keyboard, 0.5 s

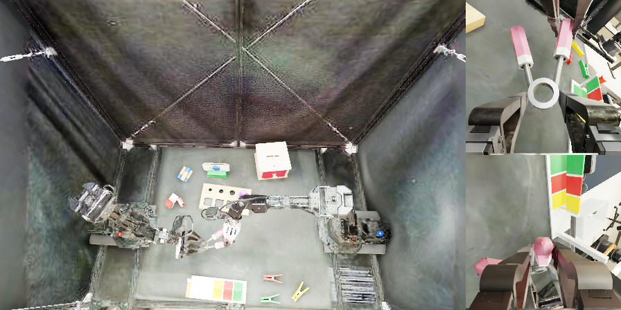R -38 1100 150, -31 76 -57, -17 -64 -75, 21. L -138 1148 146, 92 38 -12, 12 -54 -83, 38. Camera 1239, -1 90 44, 100 1 0

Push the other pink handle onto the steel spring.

R> a10 f5 s2 x21 L> x38
